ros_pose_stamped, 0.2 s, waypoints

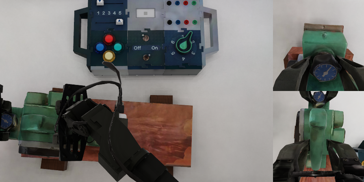R 350 154 190, 4 48 -87, 100 -5 2, 38. L 358 295 143, 0 -1 -100, 100 -6 0, 39. Camera 295 -14 907, 17 -1 -98, -1 -100 0
right_pose: {position: {x: 0.3496, y: 0.1544, z: 0.1899}, orientation: {x: -0.700, y: -0.668, z: -0.186, w: 0.167}}
right_gripper: {position: 0.0376}
left_pose: {position: {x: 0.3583, y: 0.2949, z: 0.1428}, orientation: {x: 0.728, y: 0.686, z: -0.004, w: 0.003}}
left_gripper: {position: 0.0389}

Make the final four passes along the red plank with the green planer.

right_pose: {position: {x: 0.3534, y: 0.1310, z: 0.2134}, orientation: {x: -0.699, y: -0.661, z: -0.214, w: 0.169}}
right_gripper: {position: 0.0000}
left_pose: {position: {x: 0.3622, y: 0.2628, z: 0.1557}, orientation: {x: 0.730, y: 0.683, z: 0.006, w: 0.018}}
left_gripper: {position: 0.0000}
